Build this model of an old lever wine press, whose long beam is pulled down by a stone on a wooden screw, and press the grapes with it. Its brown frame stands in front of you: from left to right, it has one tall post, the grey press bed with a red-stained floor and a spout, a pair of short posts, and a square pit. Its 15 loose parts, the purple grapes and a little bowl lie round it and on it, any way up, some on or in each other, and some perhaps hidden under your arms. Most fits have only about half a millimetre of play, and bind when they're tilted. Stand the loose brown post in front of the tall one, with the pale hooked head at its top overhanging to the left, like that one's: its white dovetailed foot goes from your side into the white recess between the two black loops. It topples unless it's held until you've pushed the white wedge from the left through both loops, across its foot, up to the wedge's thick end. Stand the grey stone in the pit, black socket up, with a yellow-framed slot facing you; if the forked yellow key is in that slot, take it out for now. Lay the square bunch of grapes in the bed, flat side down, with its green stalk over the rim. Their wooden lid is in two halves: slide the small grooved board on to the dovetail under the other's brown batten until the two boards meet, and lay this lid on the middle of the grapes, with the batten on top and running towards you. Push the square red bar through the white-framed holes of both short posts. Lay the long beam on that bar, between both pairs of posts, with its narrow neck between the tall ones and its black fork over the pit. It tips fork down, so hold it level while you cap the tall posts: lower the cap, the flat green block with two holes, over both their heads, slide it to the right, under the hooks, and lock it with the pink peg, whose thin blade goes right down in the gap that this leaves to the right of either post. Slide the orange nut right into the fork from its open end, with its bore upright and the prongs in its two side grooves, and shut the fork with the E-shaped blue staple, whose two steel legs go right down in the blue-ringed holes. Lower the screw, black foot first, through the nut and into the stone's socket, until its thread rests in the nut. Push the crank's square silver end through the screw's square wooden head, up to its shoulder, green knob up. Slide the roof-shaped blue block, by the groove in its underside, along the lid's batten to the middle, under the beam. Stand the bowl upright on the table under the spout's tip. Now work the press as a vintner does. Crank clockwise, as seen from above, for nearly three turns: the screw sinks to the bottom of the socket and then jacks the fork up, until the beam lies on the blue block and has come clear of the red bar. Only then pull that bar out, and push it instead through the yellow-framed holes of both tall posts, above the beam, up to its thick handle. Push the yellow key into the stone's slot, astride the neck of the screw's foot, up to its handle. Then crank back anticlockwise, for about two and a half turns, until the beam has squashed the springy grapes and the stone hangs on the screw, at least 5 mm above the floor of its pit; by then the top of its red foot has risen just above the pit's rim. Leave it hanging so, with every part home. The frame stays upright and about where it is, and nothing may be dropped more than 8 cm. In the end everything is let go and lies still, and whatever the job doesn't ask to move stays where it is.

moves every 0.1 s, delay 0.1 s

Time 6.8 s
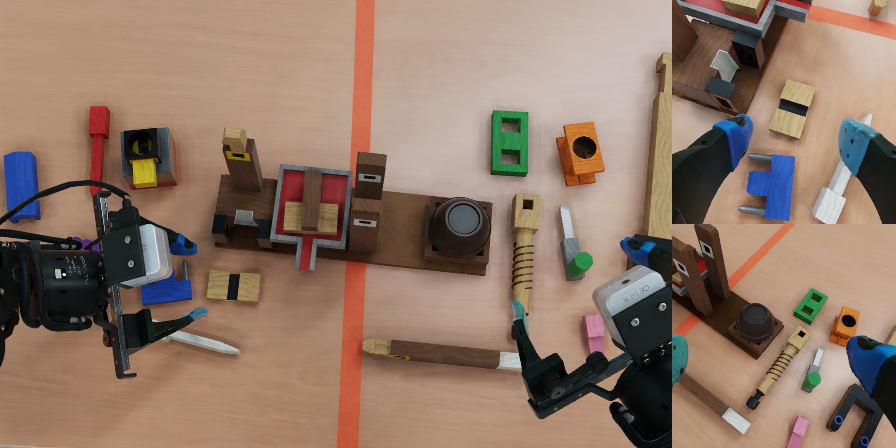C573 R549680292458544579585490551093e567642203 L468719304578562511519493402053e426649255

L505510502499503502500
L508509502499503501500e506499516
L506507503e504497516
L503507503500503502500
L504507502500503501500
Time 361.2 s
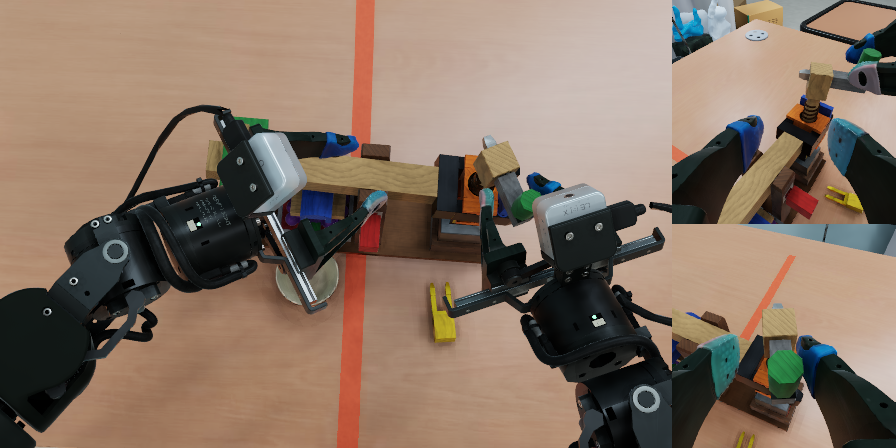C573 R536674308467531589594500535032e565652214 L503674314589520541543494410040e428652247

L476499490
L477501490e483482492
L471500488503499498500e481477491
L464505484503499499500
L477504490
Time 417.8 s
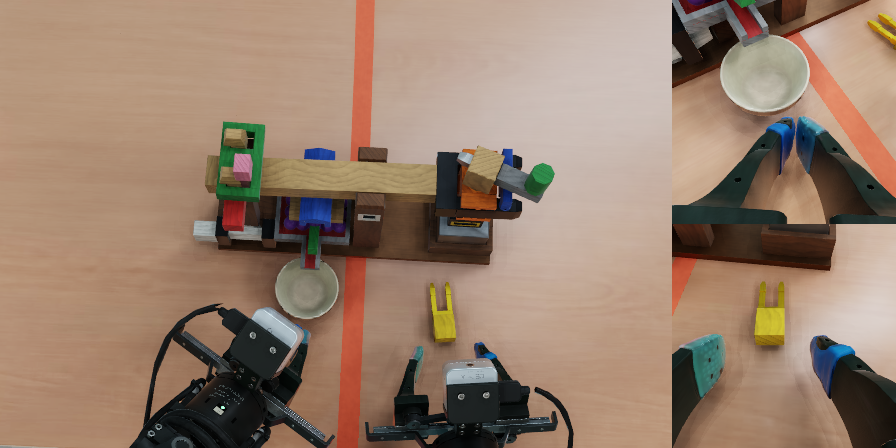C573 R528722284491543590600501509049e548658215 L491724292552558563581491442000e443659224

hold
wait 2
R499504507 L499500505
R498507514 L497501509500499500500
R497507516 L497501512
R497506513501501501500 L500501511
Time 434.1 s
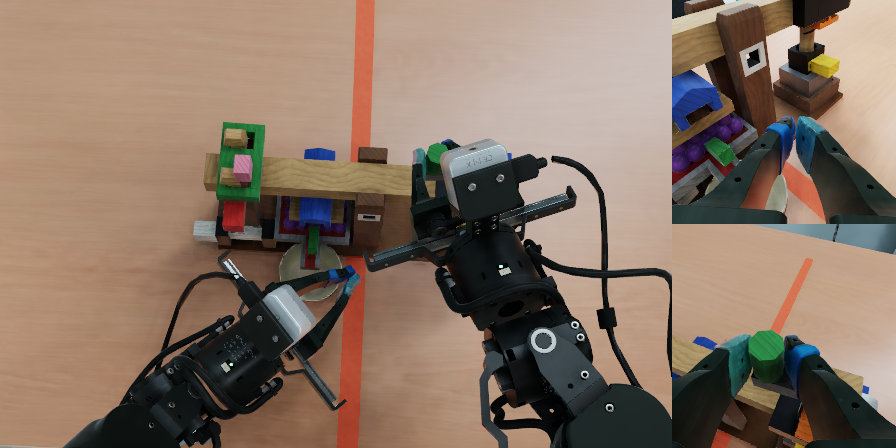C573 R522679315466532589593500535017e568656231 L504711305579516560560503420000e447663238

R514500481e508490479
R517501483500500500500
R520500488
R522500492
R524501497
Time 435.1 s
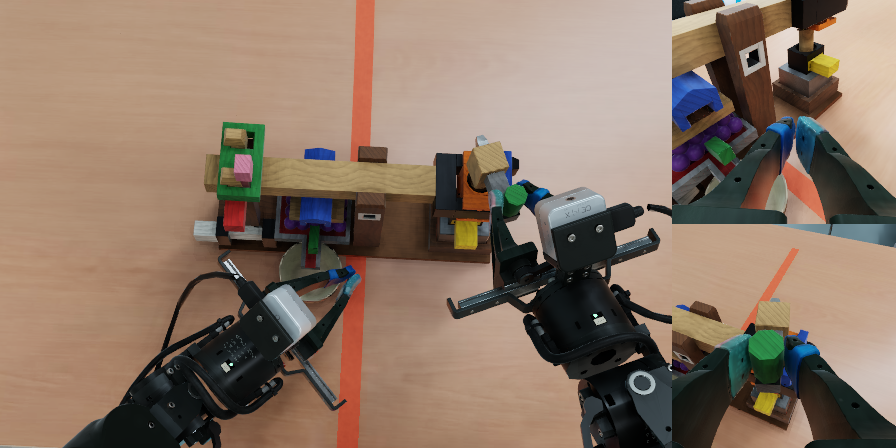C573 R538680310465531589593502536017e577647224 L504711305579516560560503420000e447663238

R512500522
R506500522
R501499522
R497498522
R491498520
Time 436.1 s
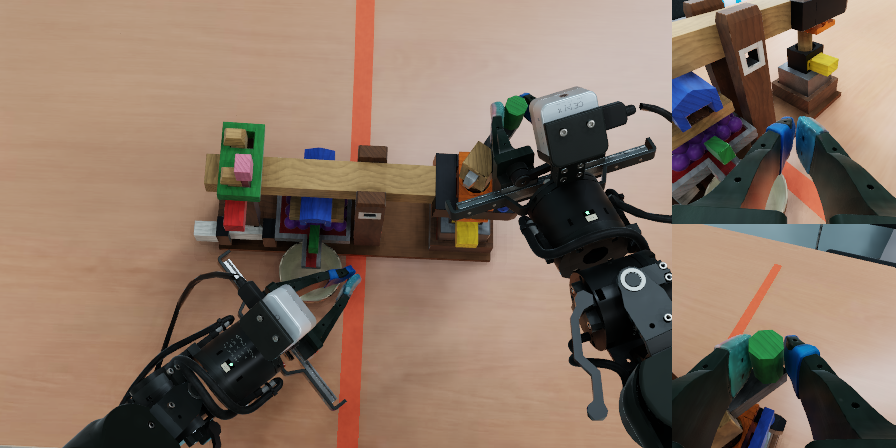C573 R537679328468531589594499534017e572654237 L504711305579516560560503420000e447663238

R490499501
R490499500
R490500500
R489499500
R489499499e492505499
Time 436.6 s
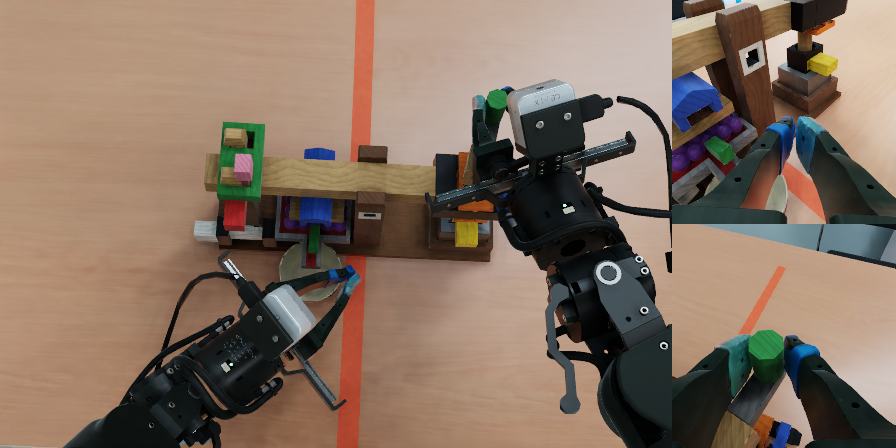C573 R533679329468531590594499534017e569656239 L504711305579516560560503420000e447663238

R492499499e493504498
R496499499
hold
hold
hold
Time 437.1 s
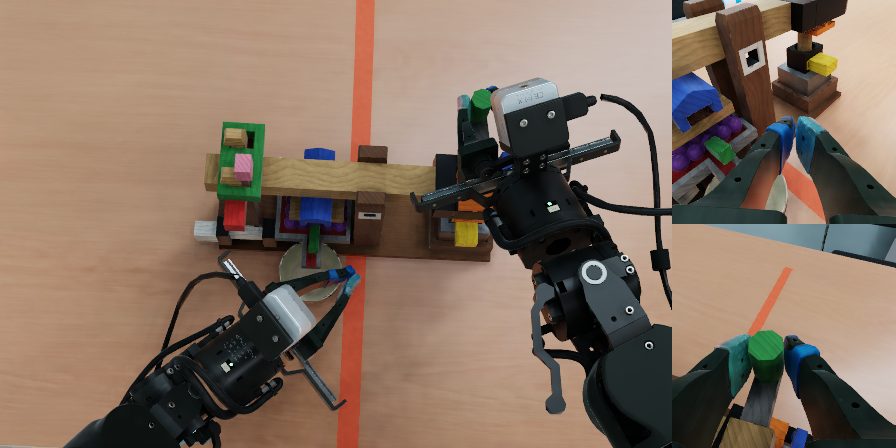C573 R531679329468531589594499534017e568657239 L504711305579516560560503420000e447663238

R492500497
R483501495
R480501490
R481501485
R487500482
R489500479
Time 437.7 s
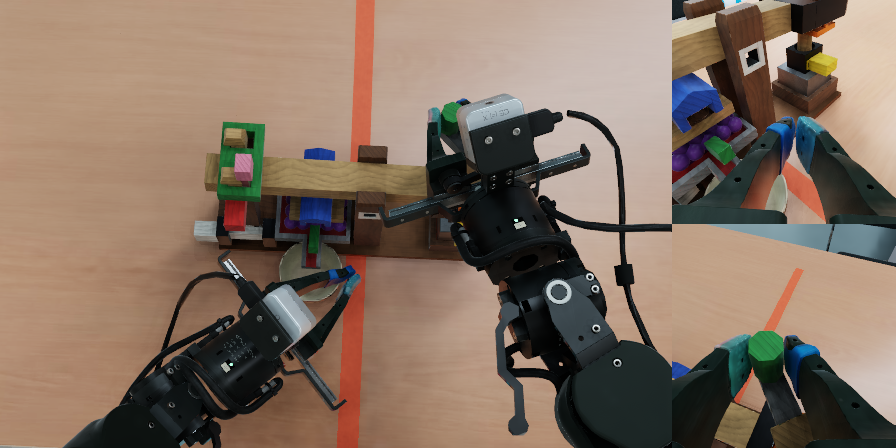C573 R524679325467531589594499535017e565658237 L504711305579516560560503420000e447663238

R494500478
R498500477
R505500478
R509500480
R513500483
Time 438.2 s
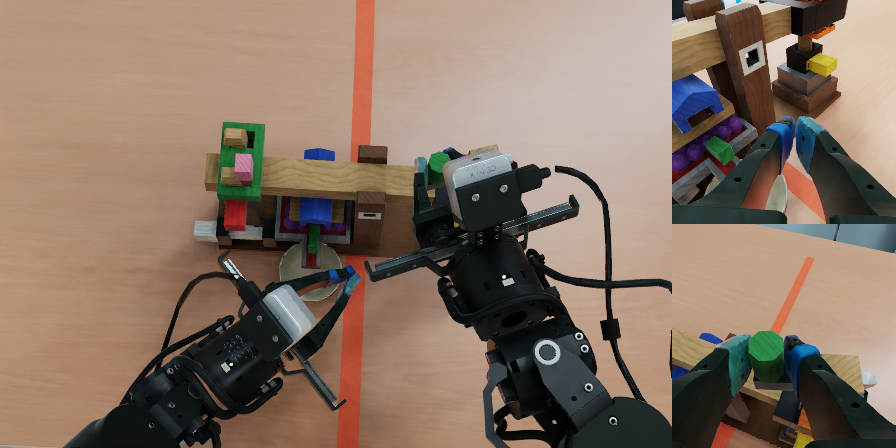C573 R523679314466532589593500536017e568655229 L504711305579516560560503420000e447663238

R516500484
R520500488
R522500492
R524501497
R525502501
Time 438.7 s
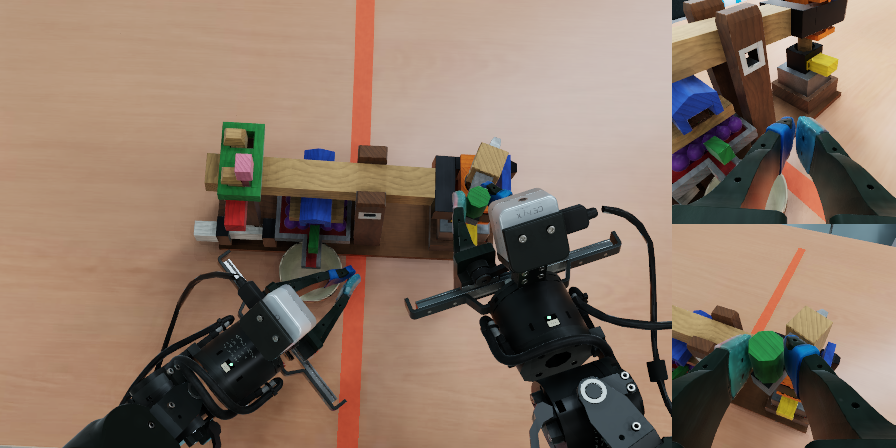C573 R530679308467532589594501535017e573650223 L504711305579516560560503420000e447663238

R525500507
R524498512
R521499516
R519499519
R516500523
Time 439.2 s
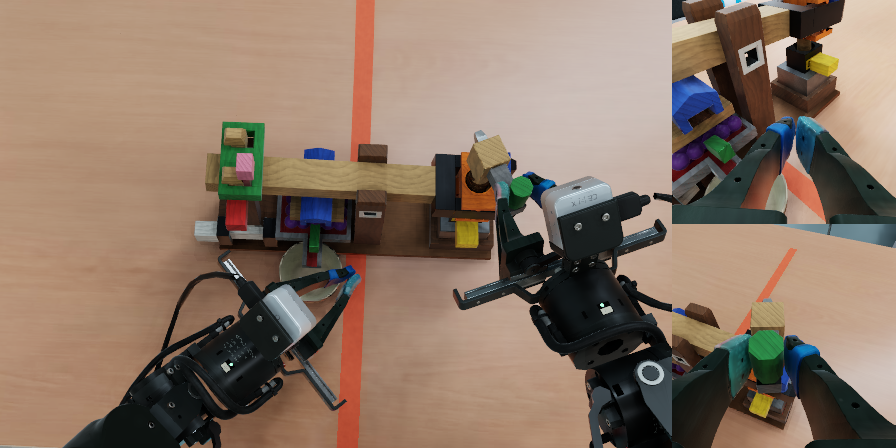C573 R539679312465531588593502536017e577647224 L504711305579516560560503420000e447663238

R511500523
R503500523
R498499523
R492499522
R488499520
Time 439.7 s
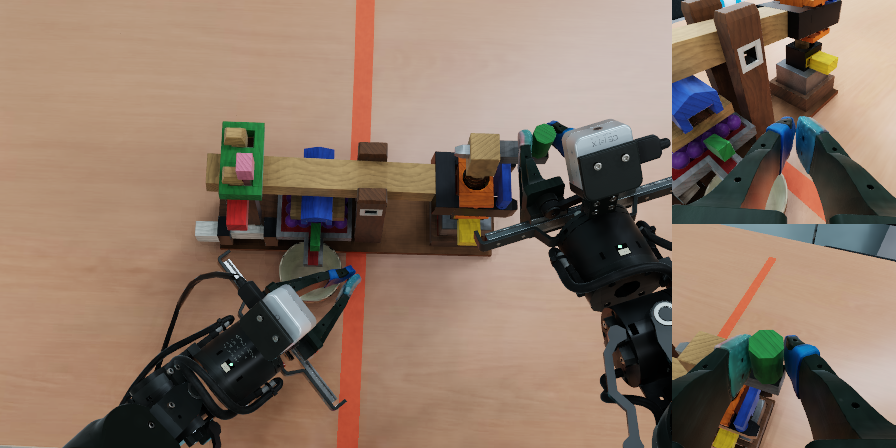C573 R542679324468531590594499534017e575651232 L504711305579516560560503420000e447663238

R483499516
R480499513e484512513
R477498508e484511509
R473498504
R472499498
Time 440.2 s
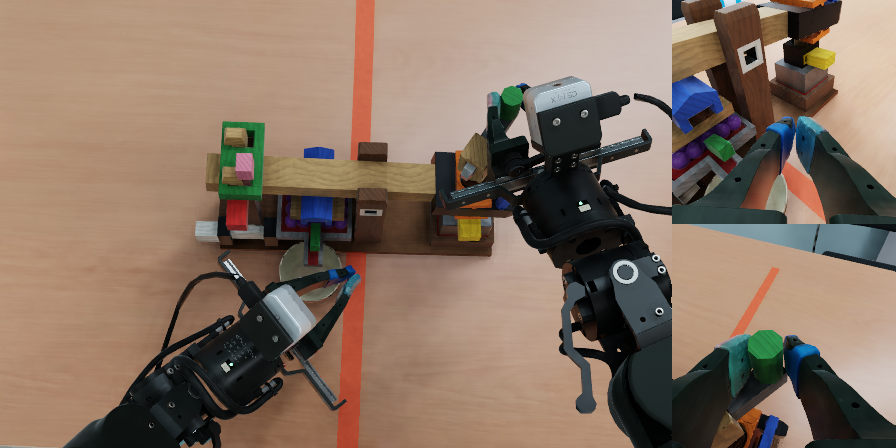C573 R535678330470531590595498533017e569656238 L504711305579516560560503420000e447663238

R472501493499498502500
R475501488499498502500
R475501484498497502500
R477501479498497502500
R483501477
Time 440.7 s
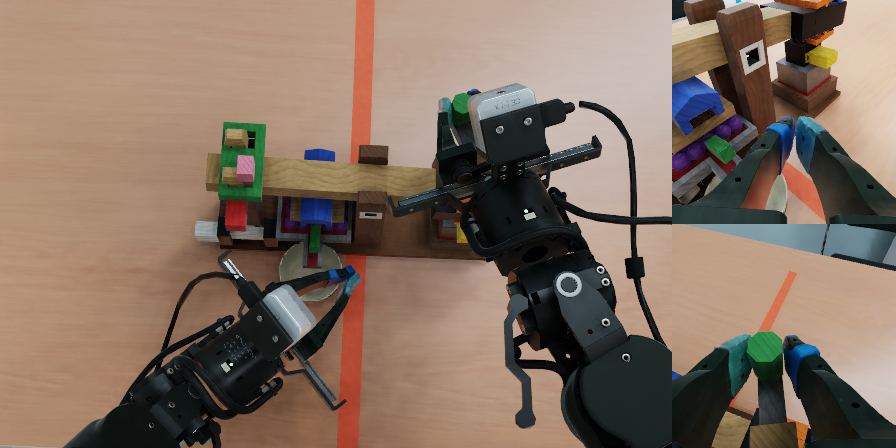C573 R526677327468530590594499533017e565658237 L504711305579516560560503420000e447663238

R489501476
R494502475
R498501484
R503501487500500499500
R506501487
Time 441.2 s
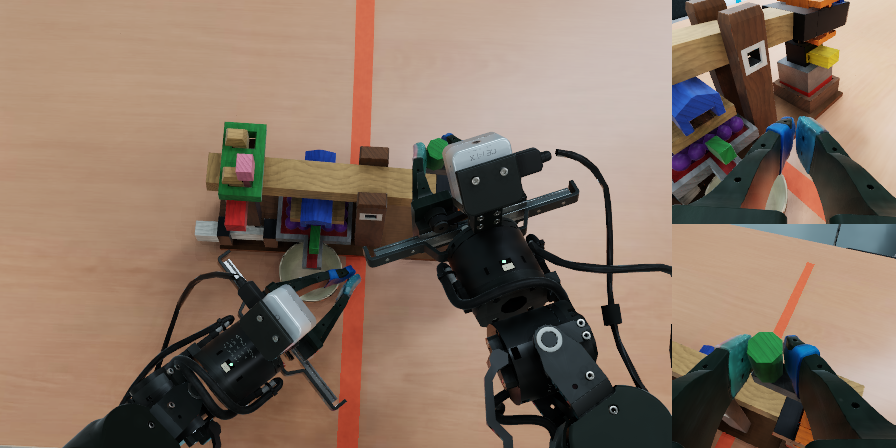C573 R522677317466531589593501536017e566657231 L504711305579516560560503420000e447663238

R507501487
R505501493
R506500495
R508500495
R509500494
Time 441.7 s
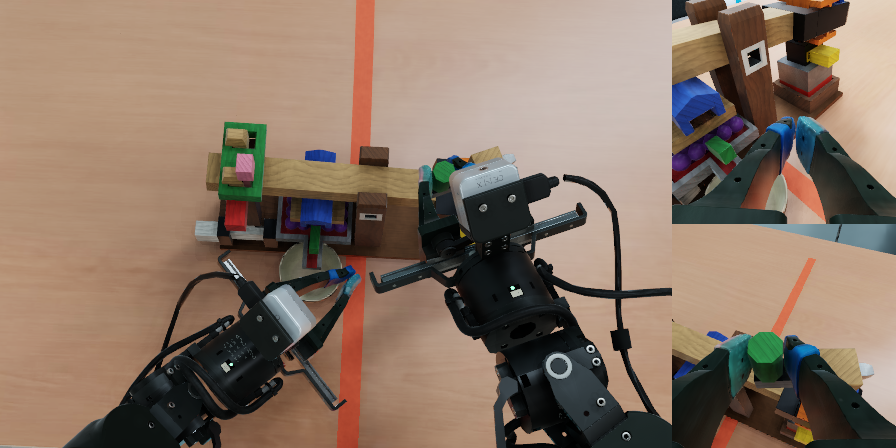C573 R523677313465532588593500536017e568655228 L504711305579516560560503420000e447663238

R508500494
R508500495
R507500496
R505500498
R503500500
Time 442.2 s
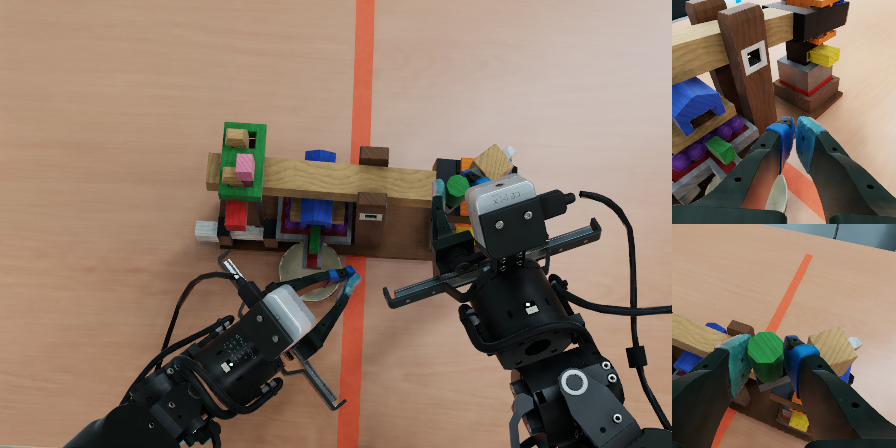C573 R525677310466532588593501536017e570653225 L504711305579516560560503420000e447663238

R503500501
R503500500
R503500500
hold
hold
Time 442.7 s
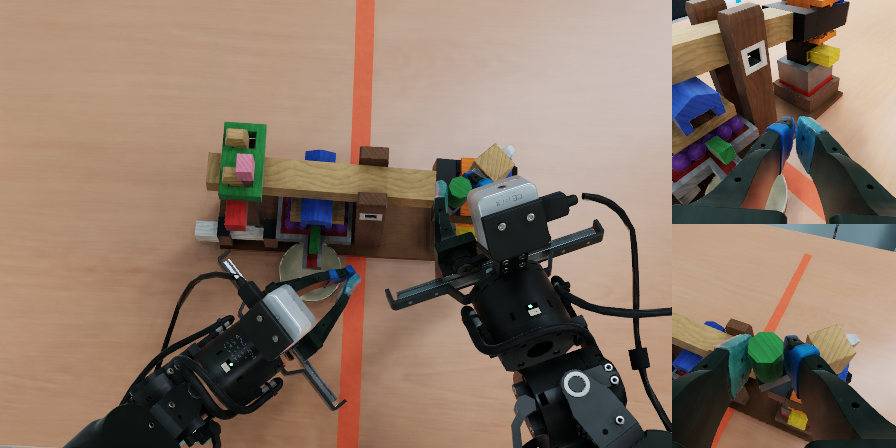C573 R526677310466532588593500536017e570653225 L504711305579516560560503420000e447663238

hold
R501500501500501500518
R501500501500501500518
R499500500500499500511
hold
hold
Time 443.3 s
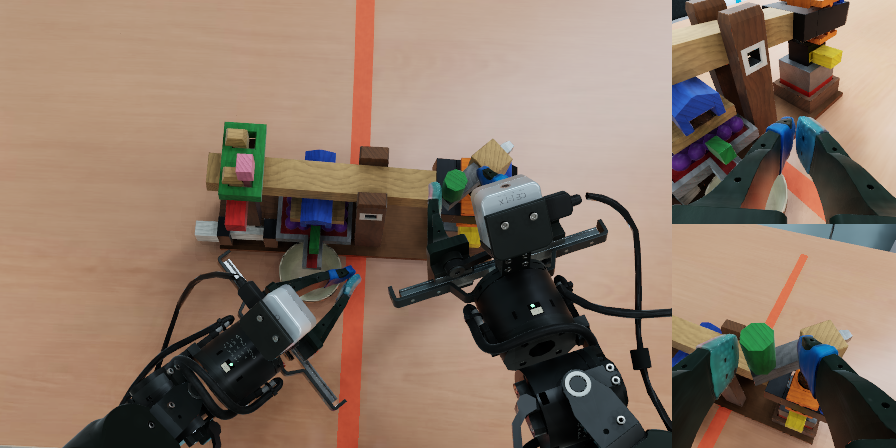C573 R526677310467532589594500535033e571652224 L504711305579516560560503420000e446663238

hold
R501497492 L493497495500500500540
R503494484 L486495489500500500540
R505493479 L483494485499500501530
R507493479 L483493486499499500510
R505496487 L490494492
R504496489 L491495492
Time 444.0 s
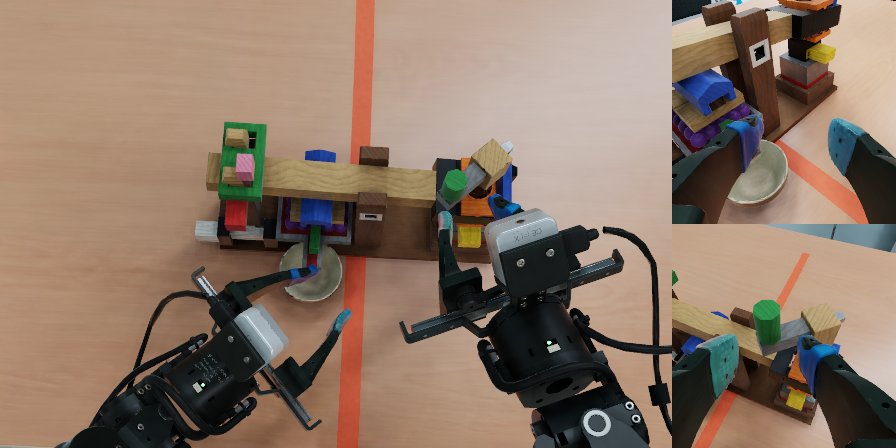C573 R528674302466532589593500536033e574647219 L498708299579517559560503420040e440660233

R504495489 L491493492
R504496488 L489495492
R503498492 L494497496
R503498494 L497498499
R503497493 L499498500
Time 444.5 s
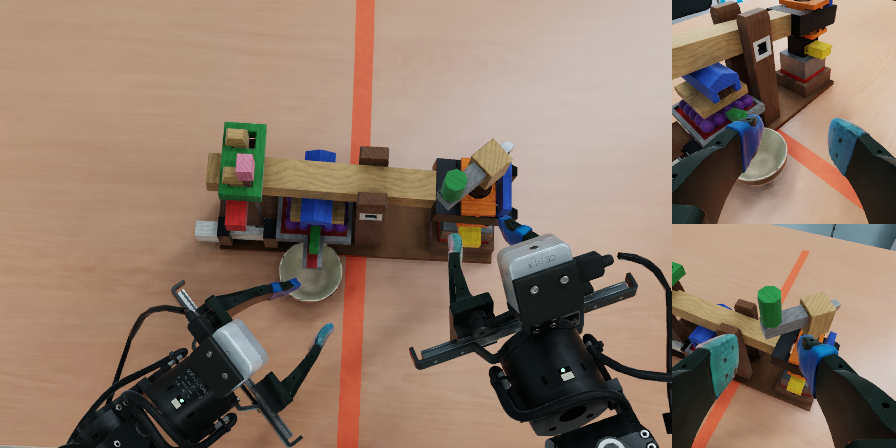C573 R530672298466531589593500536033e577643216 L495706297579517559560503420040e437658231

R503497493
R502497493
R503497493
R503498493
R502499496
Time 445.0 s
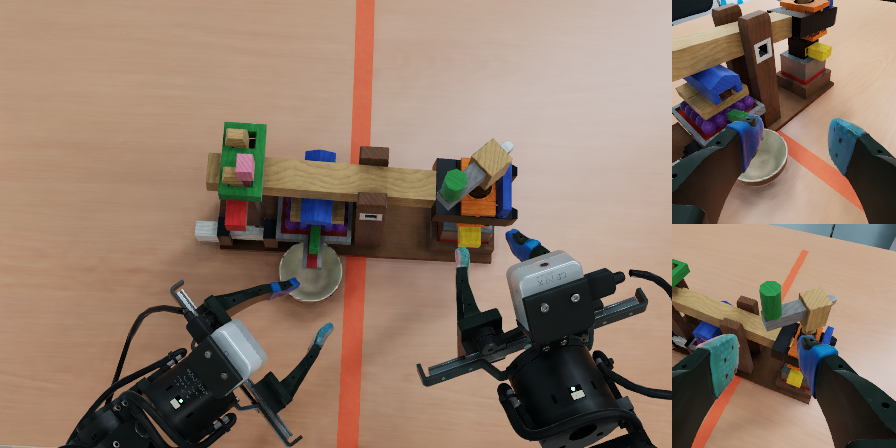C573 R531671295466531589593500536033e578640214 L495706297579517559560503420040e437658230

hold
hold
hold
hold
R500515503501502500466
R501530505502504500466
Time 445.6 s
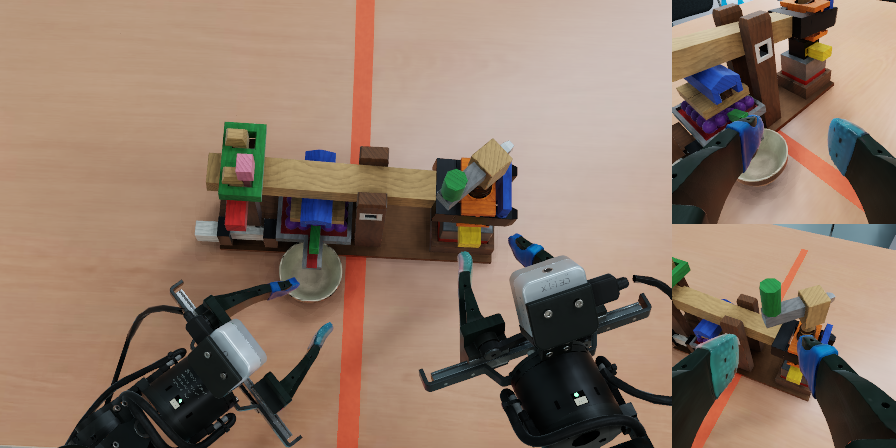C573 R531671295467529590594499535020e577641213 L495706297579517559560503420040e437658230

R500533504500504500480
R499532504501504501500
R499534506502504501500
R500534505500504500500
R500534505501504500500
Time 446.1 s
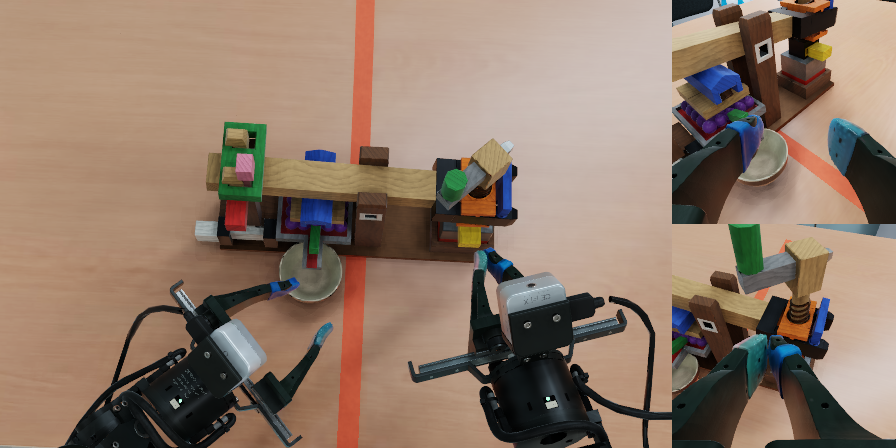C573 R532686297474528593596499527000e570648214 L495706297579517560560503420040e437658230

R499535506502504501500
R498535504501504501500
R499530505501503501500
R499527505501503501500
R499524504
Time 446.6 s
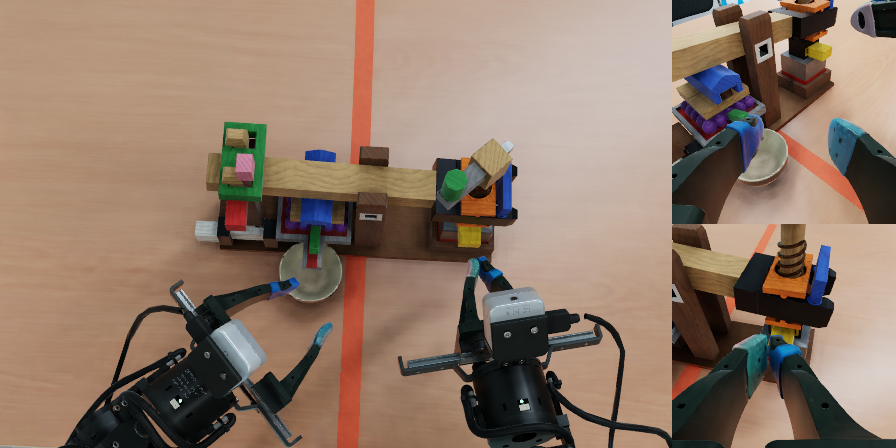C573 R533702300482523596598499518000e560656218 L495706297579517560560503420040e437658230

R497520503500502501500
R498514503
R497510505500501501500
R498507506
R497505507501501501500
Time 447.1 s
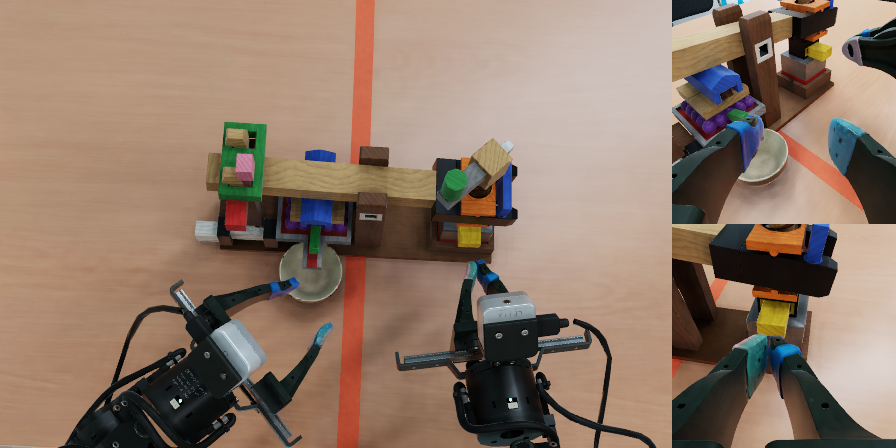C573 R533709301485523596599499515000e556659222 L495706297579517560560503420040e437658230

R498505507
R498506507
R498505507
R498503505
R497501503
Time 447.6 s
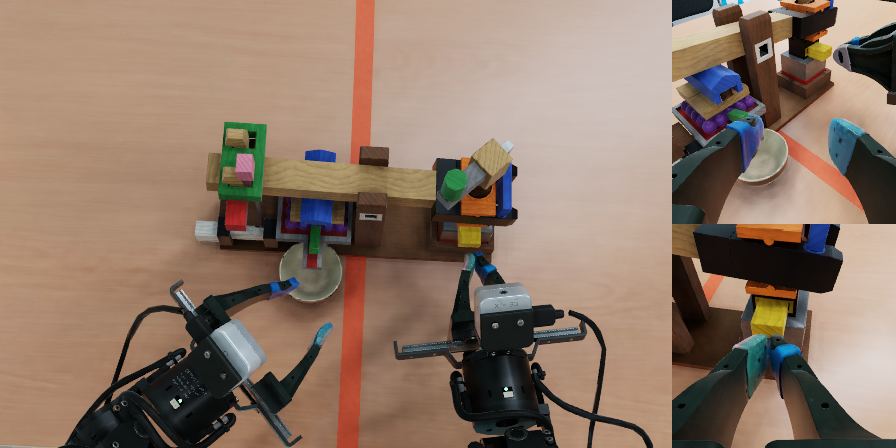C573 R533711304486523596599499515000e554661225 L495706297579517560560503420040e437658230

R497500501
R497499501
R497499501
R497500501
R498500501
hold
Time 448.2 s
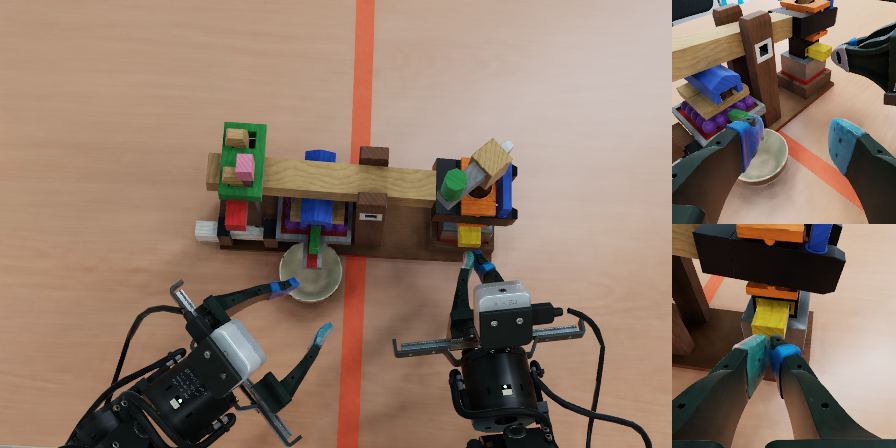C573 R533712304486522596599500515000e554661225 L495706297579517560560503420040e437658230

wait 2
R499501502
R499501504
R499500505
R500500504
R500500503
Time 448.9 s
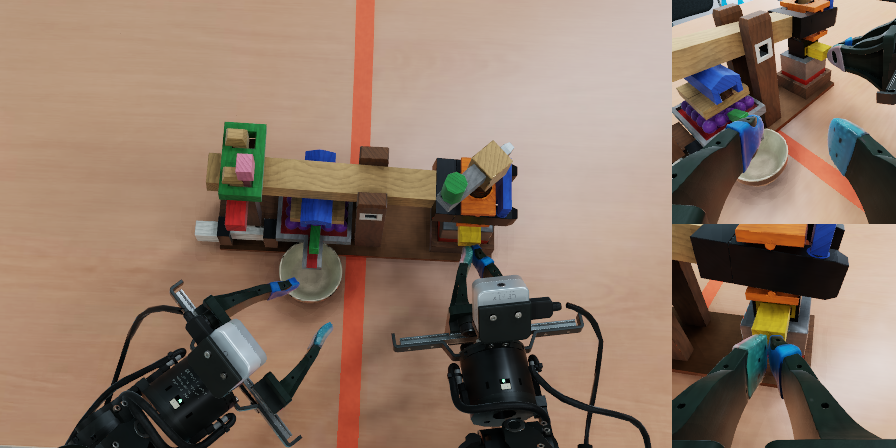C573 R533712305486522596599500515000e553661226 L495706297579517560560503420040e437658230

R500500504
R500499503
R500499503
R500499502
R500499502
R500499502
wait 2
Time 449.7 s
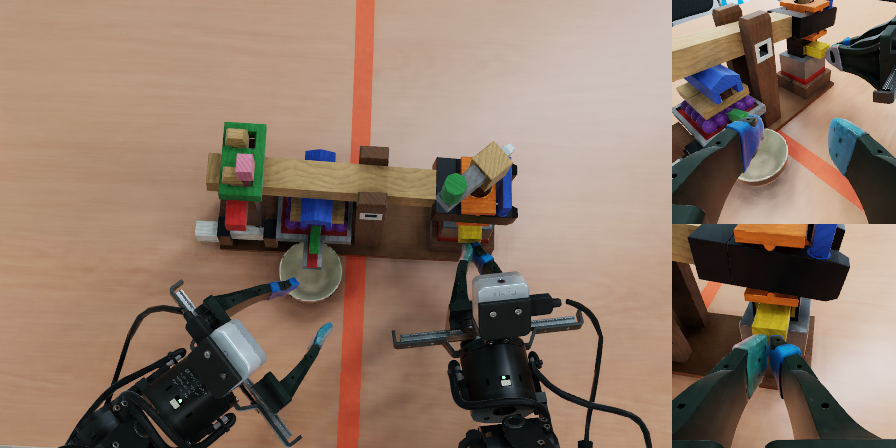C573 R533712306486522596599500515000e553661227 L495706297579517560560503420040e437658230

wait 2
R500500496
R500499491
R501498483500500500540
R502497478500500499540
R503498479499500499529
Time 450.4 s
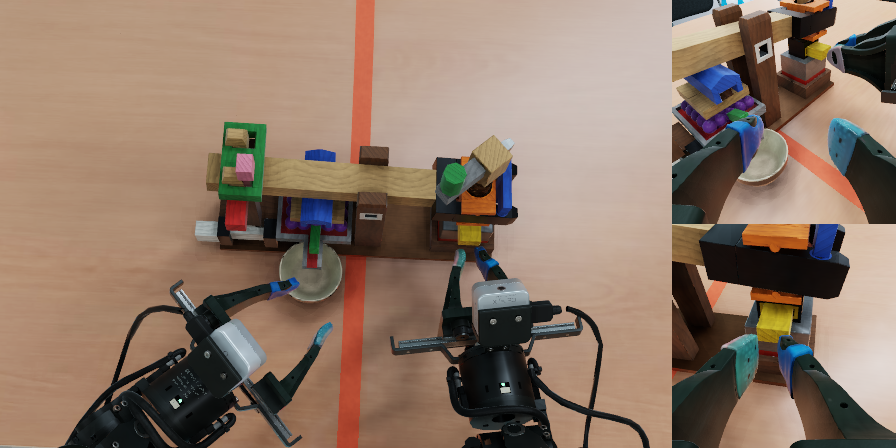C573 R533711302486522597599500515030e554660224 L495706297579517560560503420040e437658230

R502497482499500499509
R502496485
R502498487
R502498488
R502498489
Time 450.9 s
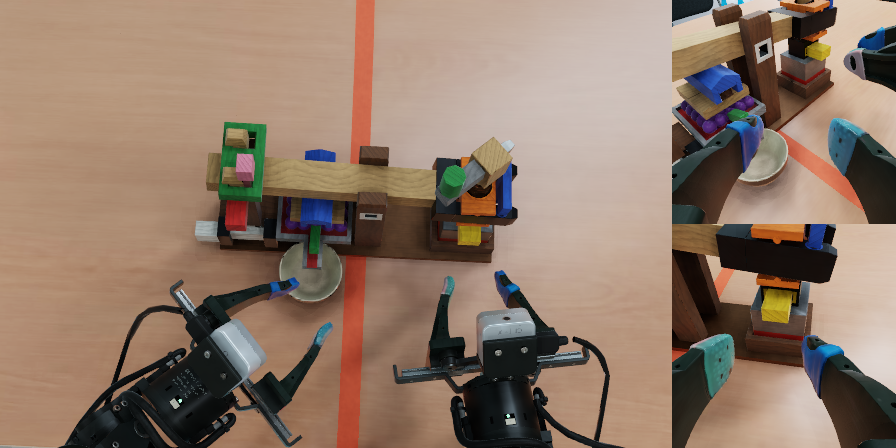C573 R533709298486522596599500514039e556658219 L495706297579517560560503420040e437658230

R502498488
R502498489
R502500491
R502501494
R502501496
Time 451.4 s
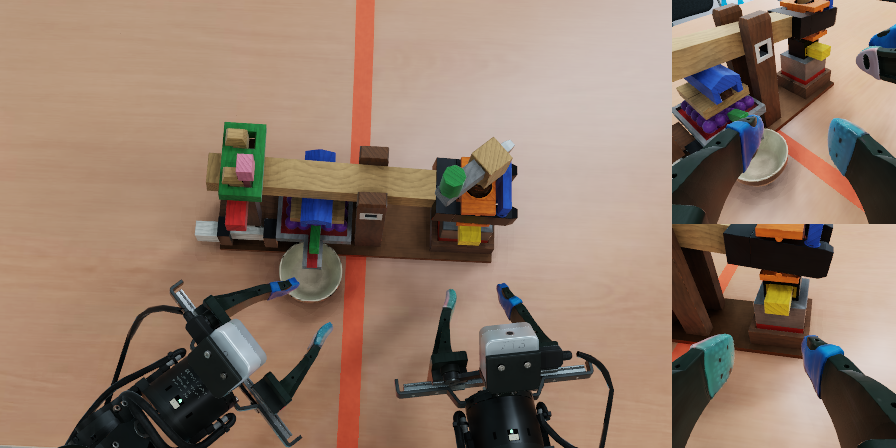C573 R533708295486522596599500515039e557657217 L495706297579517560560503420040e437658230

R502501496
R502501496
R501501496
R501501497
hold
hold
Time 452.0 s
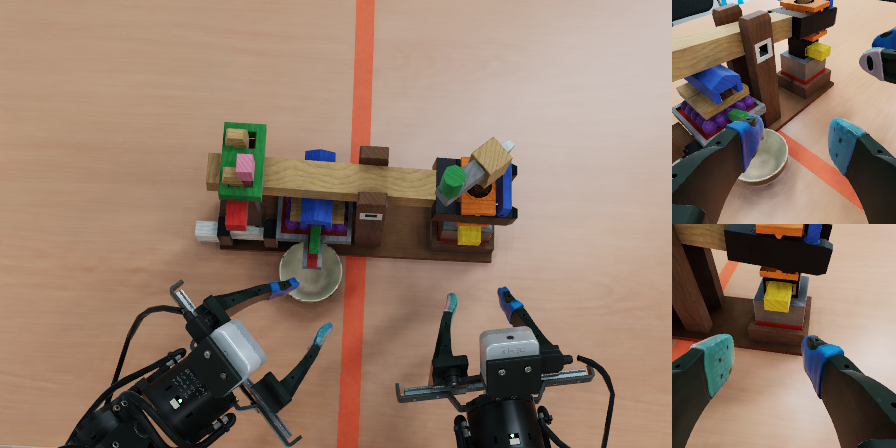C573 R533708294486523596599500515039e557657216 L495706297579517560560503420040e437658230

hold
hold
hold
hold
hold
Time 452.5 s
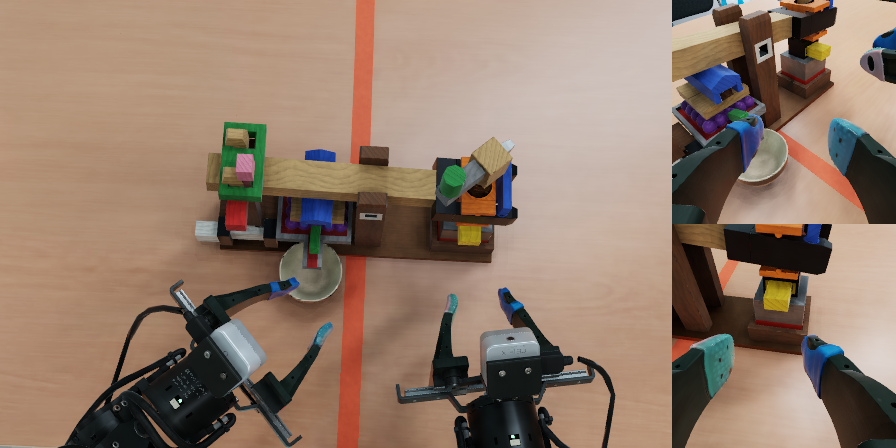C573 R533708294486523596599500515039e557657216 L495706297579517560560503420040e437658230

hold
hold
hold
hold
hold
